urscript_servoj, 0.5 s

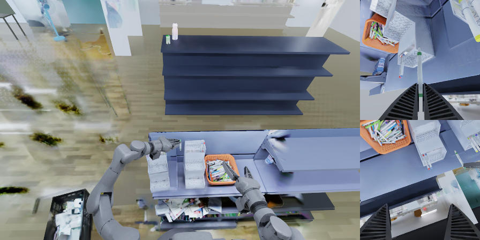R joints -112 -56 125 -166 -3 21 66, 347 -260 547, 93 3 -36, 10 94 32, 119. L joints -3 47 22 -117 104 -74 7, 599 16 428, 51 -69 -51, 80 59 0, 8. Camera -58 57 1309, 70 -5 -71, -5 -100 2
servoj([-1.9497, -0.9697, 2.1868, -2.9035, -0.0521, 0.3752, 1.1440]) # right
rq_move(3) # right
servoj([-0.0469, 0.8227, 0.3863, -2.0370, 1.8232, -1.2971, 0.1245]) # left
rq_move(237) # left

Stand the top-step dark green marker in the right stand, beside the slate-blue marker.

servoj([-0.2330, 0.5565, 0.6828, -1.8659, 1.7520, -1.2021, -0.1429]) # left
rq_move(250) # left
